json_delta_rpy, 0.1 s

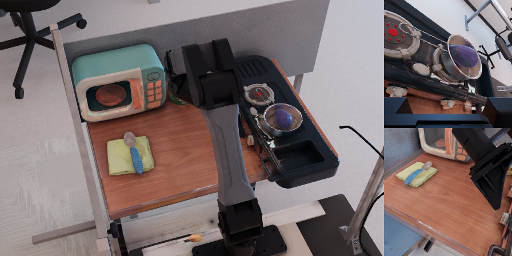R 293 -109 43, -33 -80 -50, -78 -6 62, 36. Camera -486 266 999, 64 -21 -74, -31 -95 0

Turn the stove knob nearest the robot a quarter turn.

{"arm": {"position": {"x": -2.1, "y": -2.5, "z": -2.7}, "rotation": {"roll": 0.0, "pitch": 0.6, "yaw": 0.0}}}
